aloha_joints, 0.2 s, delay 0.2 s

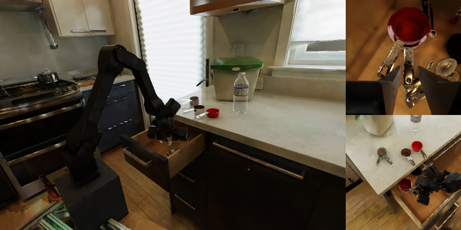R joints 3 126 54 8 -12 -24, 407 58 -101, 42 23 -88, 50 -87 1, 31. Camera -79 -473 351, 64 66 -40, 69 -72 -7
[0.053, 2.192, 0.937, 0.136, -0.212, -0.423, 0.35]

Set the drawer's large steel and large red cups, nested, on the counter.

[0.053, 2.197, 0.937, 0.142, -0.212, -0.423, 0.00]
